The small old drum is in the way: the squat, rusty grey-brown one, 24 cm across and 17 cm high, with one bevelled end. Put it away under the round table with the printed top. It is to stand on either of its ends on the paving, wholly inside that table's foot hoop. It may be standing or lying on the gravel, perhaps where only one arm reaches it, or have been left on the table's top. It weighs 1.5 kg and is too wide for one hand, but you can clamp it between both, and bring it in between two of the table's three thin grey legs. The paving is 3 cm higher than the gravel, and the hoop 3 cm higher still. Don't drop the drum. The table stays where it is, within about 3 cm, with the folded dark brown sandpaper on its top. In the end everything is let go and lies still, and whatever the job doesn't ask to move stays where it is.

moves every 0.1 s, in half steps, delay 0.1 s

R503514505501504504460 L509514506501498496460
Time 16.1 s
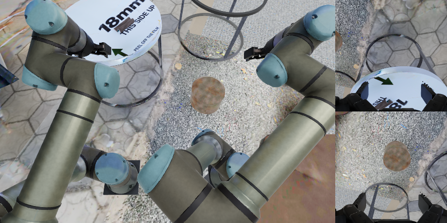C563 R588639380502588548400502500088 L431638381499587549400500497088

R506528509501506506460 L520528512499496494460
R512548519501510513460 L534548524499492487460
R515558524501512515460 L541558529499492485460
R520574529502516521460 L554576536500488482460
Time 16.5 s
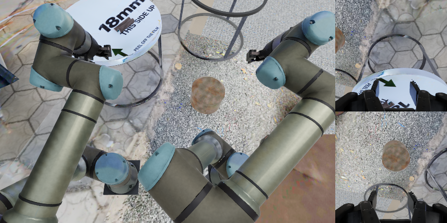C563 R590646382499587549400495505047 L436645385502587549400506493047

R522584531504518521460 L561586540498488479460
R525598538503522525464 L570600548497484475466
R526604540504524528479 L573606550498484473481
R528608543502524529493 L577610551498484473493
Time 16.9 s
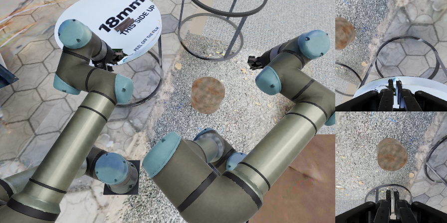C563 R594663389492586551404480518000 L448662393511586549404521484001

R528608541504524529500 L577610551500484473500
R526610540502524527500 L575610551498484473500
R526608540504524528500 L575610551498482473500
R526608540504524528500 L575610551498484473500
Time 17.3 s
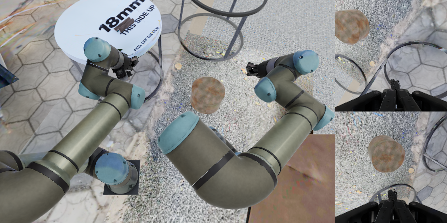C563 R599682397485582555412463531000 L462682403520584550411537474000

R528608541504524529500 L577610551500484473500
R528608541502524529500 L577610551498484473500
R528608543502522529500 L577610551498484473500
R528610543504524529500 L575612551498484473500
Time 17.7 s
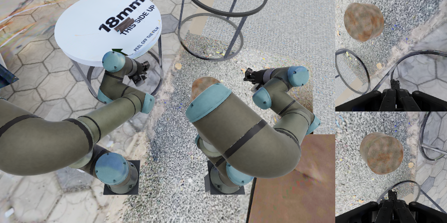C563 R604702404479578559426448542000 L476701412529580552421551465000

R528610541504524529500 L575612551498484473500
R526608540504524528500 L575610551498482473500
R526608540502524527500 L577610551498482473500
R526608540502524529500 L577608551500484473500
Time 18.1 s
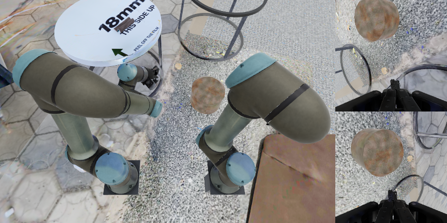C563 R609722412475572565443435551000 L490721422537575555436563457000

R528610541502524529500 L577610553498484473500
R530608543504524528500 L577608551498484471500
R528608543504524528500 L577610551498482471500
R528606541504524529500 L573608550500484473500
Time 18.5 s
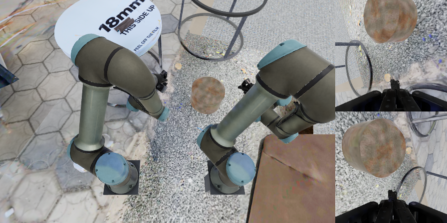C563 R614742420473566570464425556000 L504741431544568559453573451000

R528604539504522528500 L573608550499484475500
R527598536503522525500 L568600547499486475500
R525592536503520523500 L565594542499486477500
R522584533501518523500 L555584538498488479500
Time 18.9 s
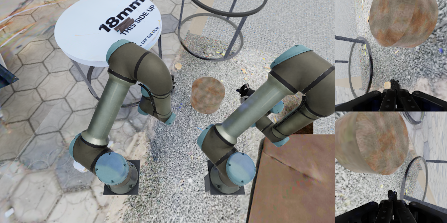C563 R619759426473560575485420558000 L516760440548561563470579447000

R518578530504516521500 L554578536498488481500
R515566526502514519500 L546568532497490483500
R513562523503514517500 L543562530499490485500
R514550519501510513500 L534552524499492487500
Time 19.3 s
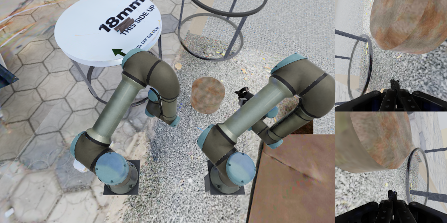C563 R622772432473555579501418558000 L525772447550556566482581444000

R511546517502510511500 L530546521501492488500
R507534514500506508500 L523536515500494490500
R506530511500506508500 L520530512500496492500
R503516507 L511516506
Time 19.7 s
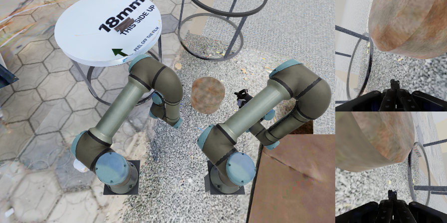C563 R624779434474553581509418557000 L530779450551553568490582444000

R502508502 L505508503
hold
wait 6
R488514499 L511514496
R476528499 L522528491
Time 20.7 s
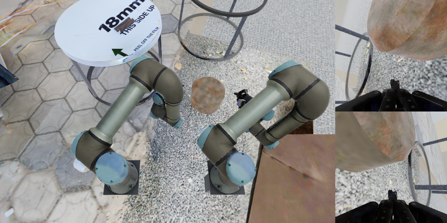C563 R624781434474553581510418557000 L531781450552553567490582443000

R457538499 L538538486
R451536502 L546536485
R448528503 L548526488
R454520506 L545518491
